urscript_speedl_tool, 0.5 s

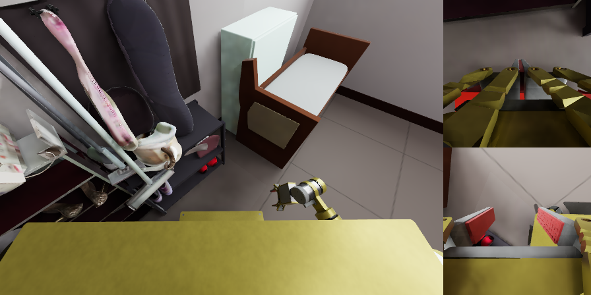R 294 885 237, -17 98 13, -2 13 -99, 70. L -546 1116 -34, -24 94 26, 76 2 64, 0. Base. Camera 597, 0 83 55, 100 0 0

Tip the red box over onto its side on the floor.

speedl(in_tool([0.000, 0.000, 0.000, 0.00, 0.00, 0.00]), a=5) # right
rq_move(35) # right
speedl(in_tool([-0.032, -0.001, -0.046, -0.01, 0.06, 0.02]), a=5) # left
rq_move(255) # left
set_base([0.000, 0.000, 0.003])
